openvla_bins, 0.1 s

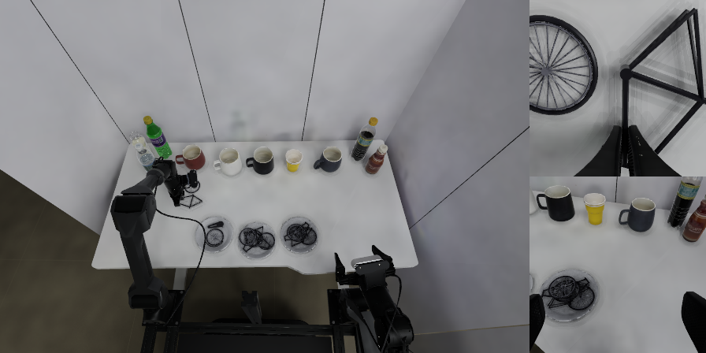R 252 215 803, -11 -52 85, 98 -19 1, 100. L -342 84 1181, 0 52 86, 22 84 -50, 4. Camera 1077, -1 -51 -86

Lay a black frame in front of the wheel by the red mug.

128 128 128 128 128 128 255 128 128 128 128 128 128 0
